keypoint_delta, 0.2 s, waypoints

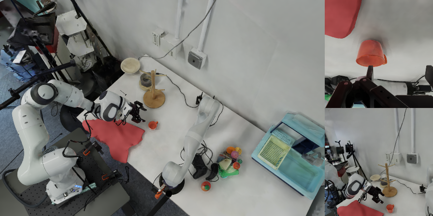R -111 1401 652, 68 73 -6, 9 -1 100, 79. Camera 1484, 1 89 45, 100 -1 0

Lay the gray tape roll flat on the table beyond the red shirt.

R453500556504504519482510508
